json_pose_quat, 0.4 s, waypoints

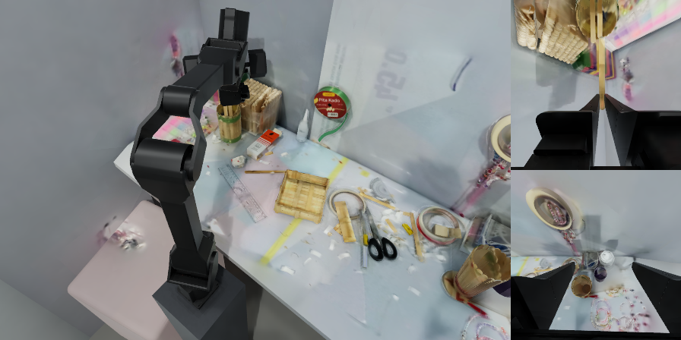R 359 -250 286, 77 -1 -64, 0 -100 2, 86. L 392 511 238, 54 65 -54, -76 65 1, 6. Camera -124 3 699, 50 39 -77, 62 -79 0
{"right": {"position": [0.359, -0.250, 0.286], "rotation": [0.008, 0.906, 0.001, 0.424], "gripper": 0.086}, "left": {"position": [0.392, 0.511, 0.238], "rotation": [0.434, -0.365, 0.797, 0.207], "gripper": 0.006}}

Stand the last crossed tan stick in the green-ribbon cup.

{"left": {"position": [0.387, 0.504, 0.181], "rotation": [0.438, -0.364, 0.796, 0.206], "gripper": 0.000}}
